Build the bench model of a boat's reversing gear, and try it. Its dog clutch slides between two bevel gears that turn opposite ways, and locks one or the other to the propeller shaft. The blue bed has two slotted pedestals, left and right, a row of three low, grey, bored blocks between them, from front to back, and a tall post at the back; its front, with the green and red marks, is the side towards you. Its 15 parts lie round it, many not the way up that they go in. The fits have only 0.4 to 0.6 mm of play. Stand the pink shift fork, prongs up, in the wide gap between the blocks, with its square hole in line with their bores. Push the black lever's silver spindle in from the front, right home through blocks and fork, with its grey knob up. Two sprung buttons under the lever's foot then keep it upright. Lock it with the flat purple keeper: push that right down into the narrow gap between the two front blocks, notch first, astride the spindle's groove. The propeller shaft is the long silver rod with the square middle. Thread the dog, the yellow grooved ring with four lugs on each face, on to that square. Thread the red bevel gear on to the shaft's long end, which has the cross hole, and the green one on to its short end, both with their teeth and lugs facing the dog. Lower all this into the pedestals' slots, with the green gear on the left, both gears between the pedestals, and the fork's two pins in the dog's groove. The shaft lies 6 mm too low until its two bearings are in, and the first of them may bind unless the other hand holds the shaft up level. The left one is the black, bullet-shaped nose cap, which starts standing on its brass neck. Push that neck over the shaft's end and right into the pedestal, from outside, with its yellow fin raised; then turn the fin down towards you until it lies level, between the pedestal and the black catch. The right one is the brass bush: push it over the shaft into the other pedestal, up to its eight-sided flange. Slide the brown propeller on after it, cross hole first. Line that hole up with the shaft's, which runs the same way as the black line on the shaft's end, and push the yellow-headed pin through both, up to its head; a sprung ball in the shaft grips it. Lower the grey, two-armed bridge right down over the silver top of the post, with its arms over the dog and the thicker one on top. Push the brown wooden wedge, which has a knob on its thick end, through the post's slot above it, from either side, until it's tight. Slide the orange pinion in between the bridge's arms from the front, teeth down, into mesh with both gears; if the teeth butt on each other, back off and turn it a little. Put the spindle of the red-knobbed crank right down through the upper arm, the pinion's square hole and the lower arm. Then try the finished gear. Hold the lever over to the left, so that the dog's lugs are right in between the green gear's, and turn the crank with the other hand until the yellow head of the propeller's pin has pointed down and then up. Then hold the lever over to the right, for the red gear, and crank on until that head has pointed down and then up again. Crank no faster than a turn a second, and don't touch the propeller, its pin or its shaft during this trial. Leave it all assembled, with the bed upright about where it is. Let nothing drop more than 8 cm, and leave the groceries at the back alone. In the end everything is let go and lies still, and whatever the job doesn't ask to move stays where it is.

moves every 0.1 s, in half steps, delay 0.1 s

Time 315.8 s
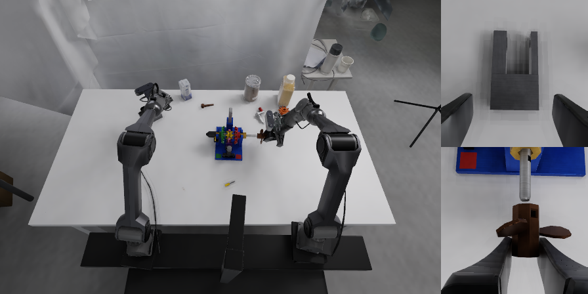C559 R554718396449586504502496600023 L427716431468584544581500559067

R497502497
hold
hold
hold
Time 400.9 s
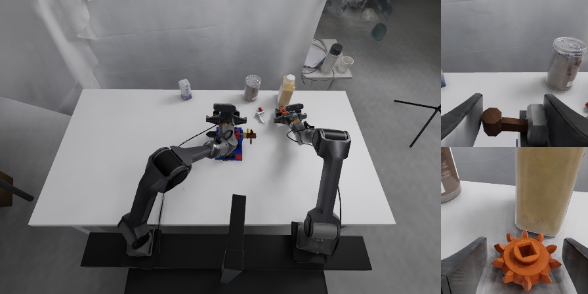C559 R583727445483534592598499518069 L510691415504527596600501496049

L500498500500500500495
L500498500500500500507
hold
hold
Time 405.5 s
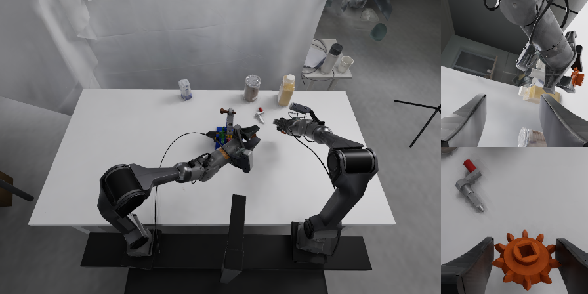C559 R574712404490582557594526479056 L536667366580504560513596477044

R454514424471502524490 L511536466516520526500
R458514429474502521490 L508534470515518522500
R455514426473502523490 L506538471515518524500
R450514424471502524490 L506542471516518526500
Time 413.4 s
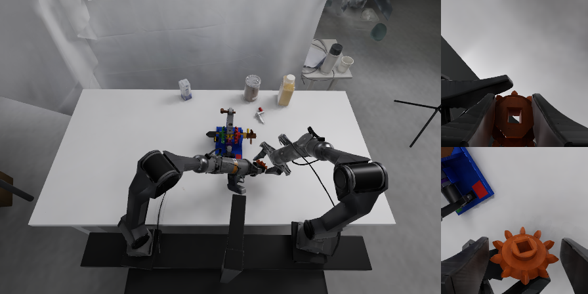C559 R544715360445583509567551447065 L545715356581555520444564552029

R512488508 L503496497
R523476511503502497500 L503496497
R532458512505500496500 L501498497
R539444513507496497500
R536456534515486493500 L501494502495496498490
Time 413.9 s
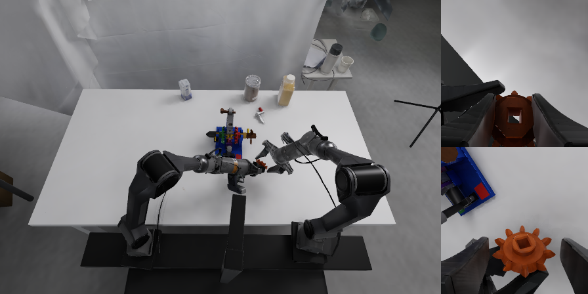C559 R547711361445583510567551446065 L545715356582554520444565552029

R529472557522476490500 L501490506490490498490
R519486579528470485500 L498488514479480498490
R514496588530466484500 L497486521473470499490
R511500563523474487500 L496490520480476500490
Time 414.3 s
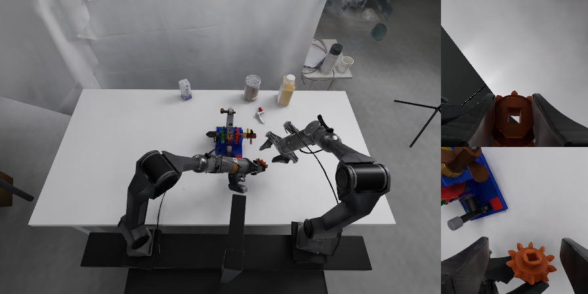C559 R551707370447584513575553460065 L546713357581554521443569544029

R513502567525474486500 L494490520480474500490
R515502577527472483500 L492490521478472499490
R514502568524478485500 L493490519482474499490
R516504572526476484460 L494488520479472498490
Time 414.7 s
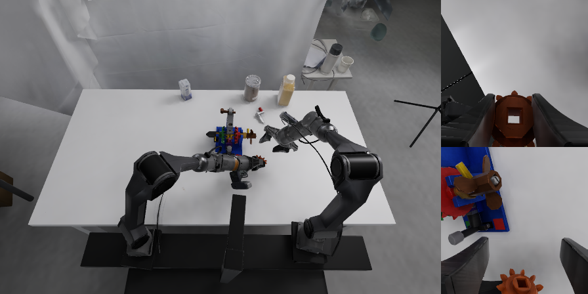C559 R552707380450585516582552477065 L545711359579556526439574526029

R515506581527472483460 L493486523479470497490
R514504568524476485472 L494488520481474498490
R514506573526476484491 L492488521481472498490
R515506581527472483500 L490486522478468495490
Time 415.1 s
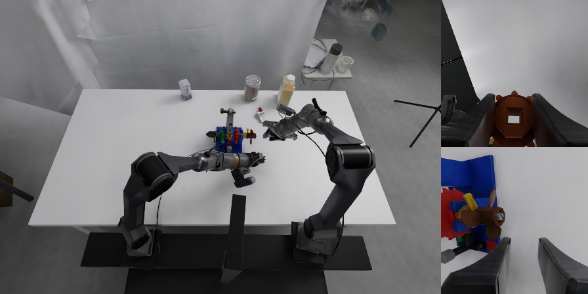C559 R554708391454587519587548493024 L544709362576557530438578509029

R513504567524478485500 L493488519483474497490
R515506570525476482500 L492486521480470496490
R517508580528472480500 L490484522478466495490
R513506567523478483500 L491488519482472495490
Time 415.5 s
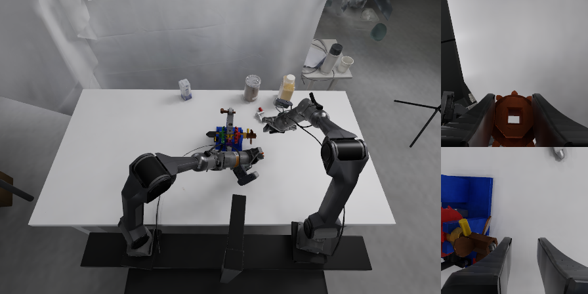C559 R555710401457587523590542510023 L543707364573559535440580491029

R515508570525476482500 L490486520482472495490
R515510579528472478500 L490484522480468494490
R512506565523478483500 L491488519484474494490
R513508567525476482500 L491486519484472494490
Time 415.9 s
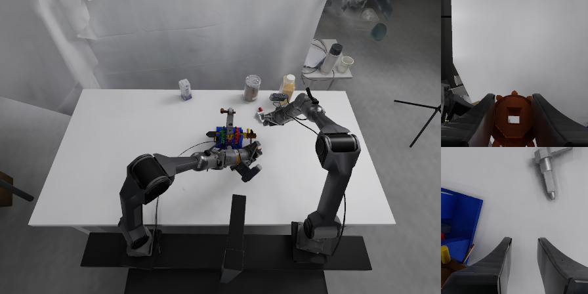C559 R557713412461588528591532527023 L541705367570560540447580473029

R515510575528472478500 L488484521481466491490
R515510575528474478500 L485480525477458489490
R514508564524478480500 L485480525476456487490
R510502541516486486500 L483480525475456485490
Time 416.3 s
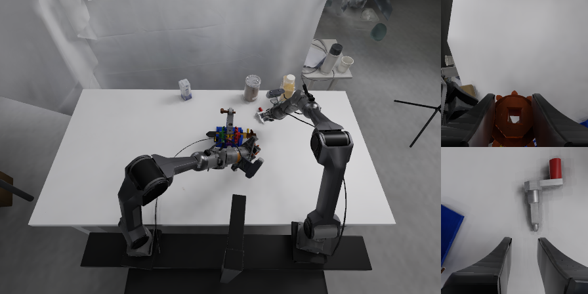C559 R558716421465588533589520542023 L540702369565561545457579457029

R507496525512492492500 L482482524475456485490
R508494516506496495500 L481482522475456485490
R507494515507498497500 L481482522477456484490
R506494513505498497500 L481482522478456481490
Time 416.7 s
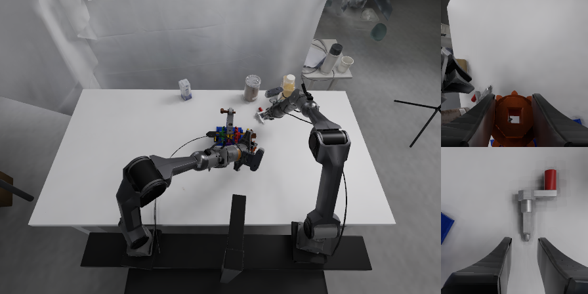C559 R559717424466588534587516546023 L537700372559562551478573436029

R505494511505498497500 L481482522478456481490
R504494509 L481482522481456482490
R505496506 L479484521481456482490
R504498505 L479486521480454481490
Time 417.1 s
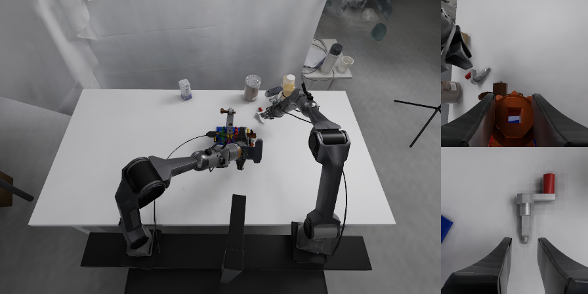C559 R559716425466587535587515547023 L535698374554563556499567426029

R502498504 L477486522483456482490
L477484522485456481490
L476486520485456481490
L476486520485456481490
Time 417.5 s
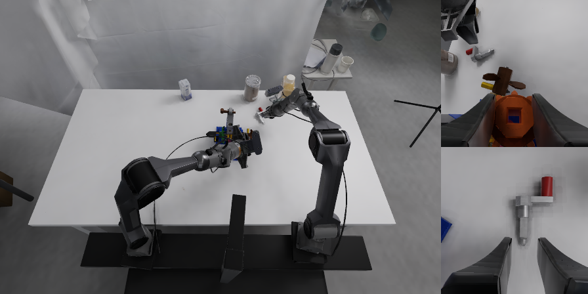C559 R559716426466587536587514547023 L532696376547564561525557422029

L476488520486456480490
L474490521486454480490
L473494519486454480490
L473494519489454481490
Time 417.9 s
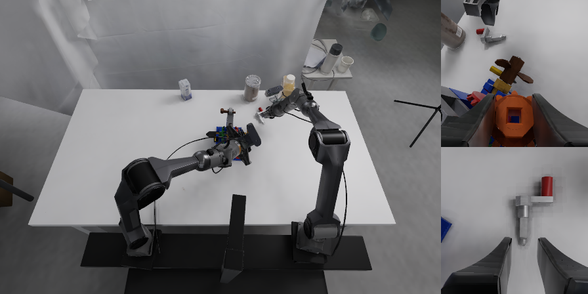C559 R559716426466587536587514547023 L529695378540564565549546426029

L473498519489454481490
L472500520489454481490
L472504520489454481490
L471508518490454483490
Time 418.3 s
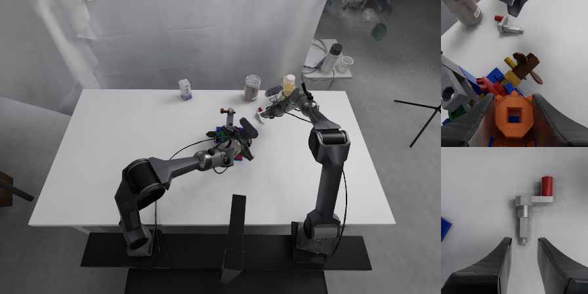C559 R559716426466587536587514547023 L525694380532564570570533437029

L470512516490454483490
L470514516492452482490
L470516516493452481490
L470516516493452481490
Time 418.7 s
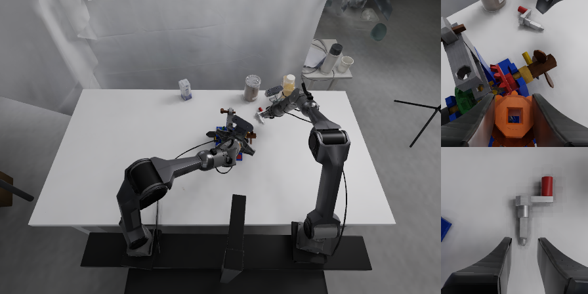C559 R559716426466587536587514547023 L521695382522565573589518457029

L468514517496452482490
L468514517496452482490
L465516516499452483490
L469518519499462487490
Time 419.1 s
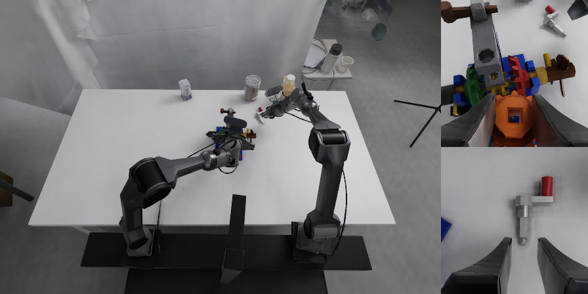C559 R559716426466587536587514547023 L517696384512566574598504481029

L475518518501470493490
L479516521503478497490
L479514521502482499490
L484512523503488503490
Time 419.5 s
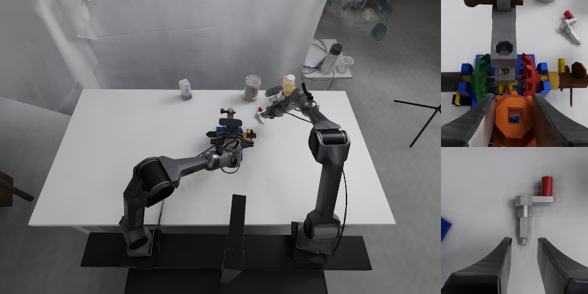C559 R559716426466587536587514547023 L516699384507566575600498492029

L485512525503492505490
L487512524503494505490
L487510519503494505490
L490506516503496505490
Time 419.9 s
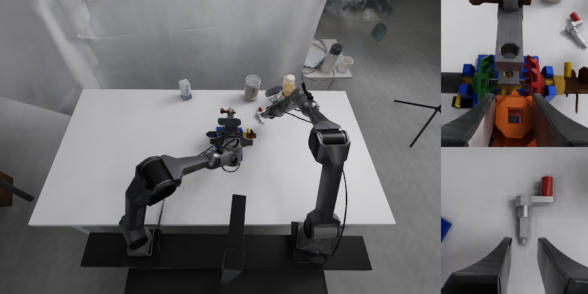C559 R559716426466587536587514547023 L515700386506566575600498495029

L492504512504496505490
L492502512504496505490
L492504510503496505490
L492504510503496505490
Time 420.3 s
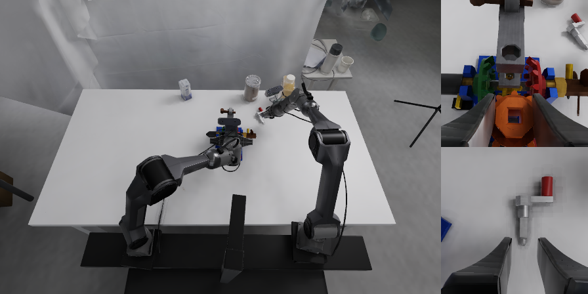C559 R559716426466587536587514547023 L515700387505566575600498495029

L491504509503498505490
L490502507
L493500503
L496500500
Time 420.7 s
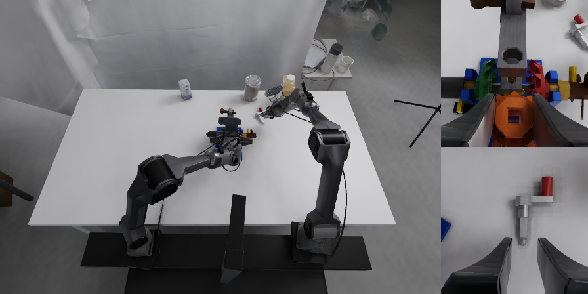C559 R559716426466587536587514547023 L514701388504565576600500496029

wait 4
L499502503
L501502506
L501502511497500499490
L500502515
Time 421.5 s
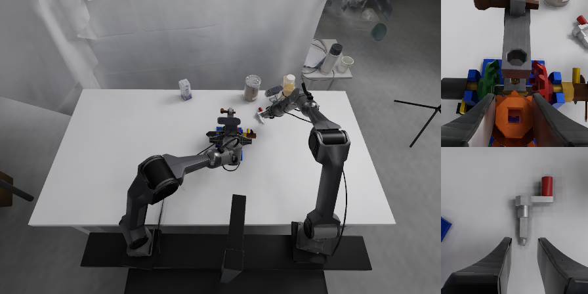C559 R559716426466587536587514547023 L514701388503565576600500496029

L503500516
L507500515
L509500511
L510498508
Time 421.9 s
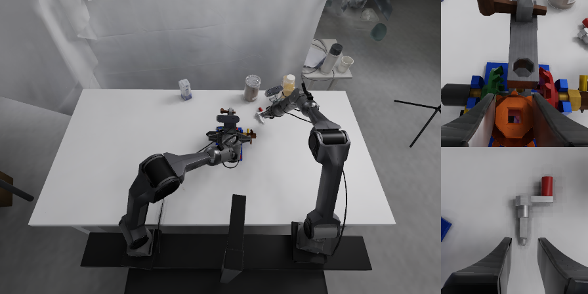C559 R559716426466587536587514547023 L512701391501565576600501498029

L511498506
L511498504
L510500502
L510498502
